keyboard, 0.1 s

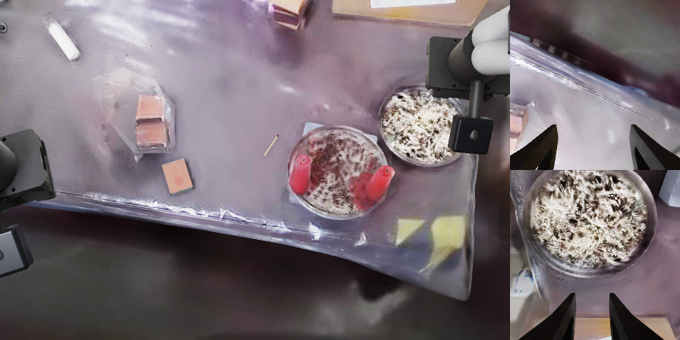R 262 622 349, 1 98 18, -100 -1 9, 24. L -266 568 177, 0 100 0, -95 0 -32, 51. Camera 739, 0 94 35, 100 0 0

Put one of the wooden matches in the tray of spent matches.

-
